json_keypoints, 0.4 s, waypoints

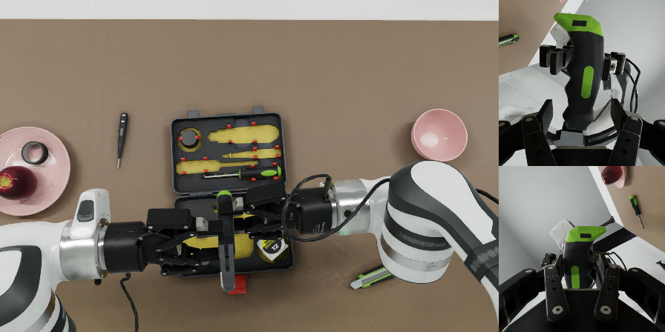R 456 30 257, -7 100 0, -50 -3 -87, 49. L 420 37 284, 5 -100 -3, 58 0 82, 68. Camera 439 7 869, 16 -2 -99, -1 -100 2
{"right": {"points": [464.6, -90.0, 256.3, 473.5, 30.9, 286.6, 439.1, 28.6, 226.7]}, "left": {"points": [413.9, 156.7, 287.9, 445.3, 37.1, 320.3, 394.4, 36.7, 248.4]}}

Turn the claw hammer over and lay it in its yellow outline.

{"right": {"points": [464.5, -90.0, 256.4, 463.3, 30.2, 269.0, 449.0, 29.2, 244.2]}, "left": {"points": [421.4, 151.1, 283.4, 452.5, 31.4, 315.3, 402.4, 31.3, 243.5]}}
